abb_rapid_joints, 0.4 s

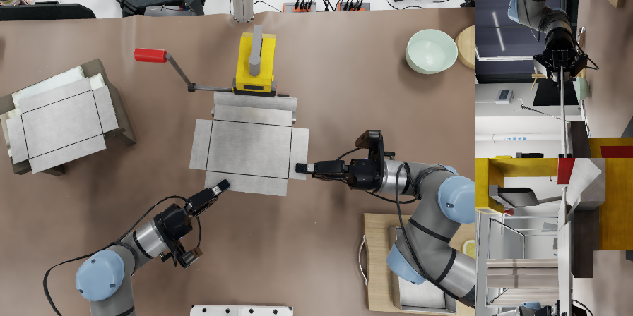R joints 35 -75 96 -154 252 -65, 452 -146 164, 11 99 0, 0 0 -100, 3. L joints -14 -115 -103 -5 -297 -98, 413 29 166, 59 -81 4, 3 -2 -100, 3. Camera 318 -35 833, 23 5 -97, 0 -100 -5
T_ROB_R: MoveAbsJ [35.0,-75.0,95.7,-154.0,252.0,-65.5], vmax, fine, tool0;
T_ROB_R: g_MoveTo 2.9;
T_ROB_L: MoveAbsJ [-14.5,-114.8,-103.0,-4.7,-296.6,-98.2], vmax, fine, tool0;
T_ROB_L: g_MoveTo 3.3;

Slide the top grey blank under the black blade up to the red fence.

T_ROB_R: MoveAbsJ [38.6,-70.8,88.6,-150.9,249.8,-63.0], vmax, fine, tool0;
T_ROB_R: g_MoveTo 0.0;
T_ROB_L: MoveAbsJ [-18.8,-118.4,-96.3,-6.6,-293.4,-101.5], vmax, fine, tool0;
T_ROB_L: g_MoveTo 0.0;
